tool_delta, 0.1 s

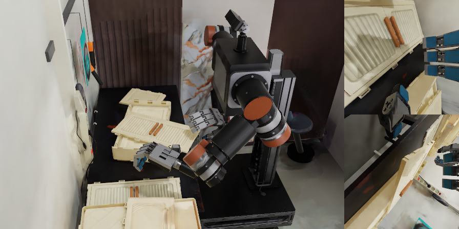R 159 1242 1624, -79 61 -12, 58 79 20, 119, tips -100 -41 148, -149 -182 138, -121 -199 136, -91 -216 134. L -88 1189 1320, -29 94 17, -95 -27 -12, 56, tips -100 60 139, -109 131 141, -81 146 139, -50 154 133. Camera 1322, 0 56 83, 100 0 0

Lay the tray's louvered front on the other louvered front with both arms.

R522511488505512505501t500500500i500500500m500500500r500501500 L500500500500500500501t500500500r500500500
